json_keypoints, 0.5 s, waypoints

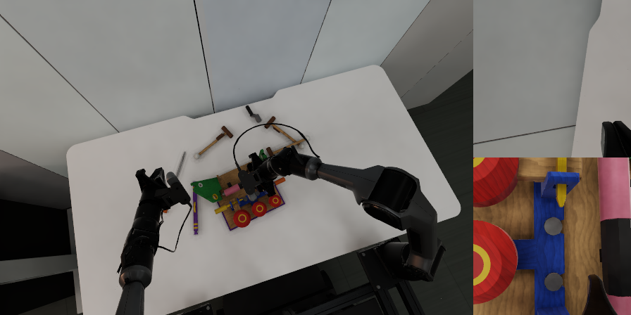R 362 4 76, 14 34 -93, 98 12 19, 46. L 439 266 213, 82 -21 -54, -57 -13 -81, 0. Camera 197 119 916, 29 -10 -95, -33 -94 0
{"right": {"points": [345.5, -36.7, 187.1, 329.6, 0.3, 69.4, 393.9, 8.1, 81.6]}, "left": {"points": [341.3, 291.4, 277.3, 433.5, 264.4, 204.7, 444.9, 267.0, 221.0]}}

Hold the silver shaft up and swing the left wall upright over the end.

{"right": {"points": [344.7, -33.3, 188.8, 327.5, 4.2, 71.5, 391.1, 12.1, 82.7]}, "left": {"points": [350.9, 297.7, 288.9, 443.7, 276.3, 215.3, 454.4, 286.8, 228.4]}}
